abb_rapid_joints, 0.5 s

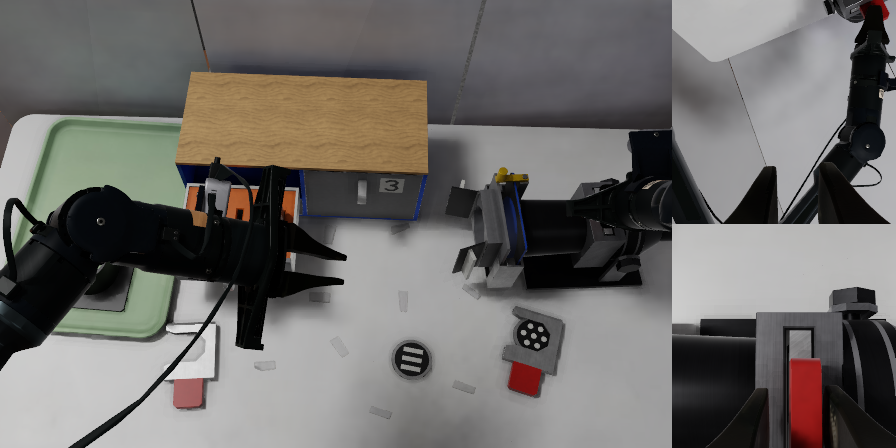R joints -13 99 -68 13 34 -25, 424 -361 154, 48 5 -88, 8 -100 -1, 23. L joints -28 79 -72 -54 59 -84, 231 7 362, 9 -85 -52, 93 -12 34, 17. Camera -17 -7 956, 44 1 -90, 3 -100 0
T_ROB_R: MoveAbsJ [-13.0,98.8,-67.7,13.1,33.9,-25.2], vmax, fine, tool0;
T_ROB_R: g_MoveTo 23.0;
T_ROB_L: MoveAbsJ [-28.1,79.1,-72.2,-53.7,59.2,-83.9], vmax, fine, tool0;
T_ROB_L: g_MoveTo 17.0;

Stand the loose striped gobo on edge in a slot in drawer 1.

T_ROB_R: MoveAbsJ [-11.8,93.3,-72.9,9.3,44.5,-21.7], vmax, fine, tool0;
T_ROB_R: g_MoveTo 29.3;
T_ROB_L: g_MoveTo 17.5;
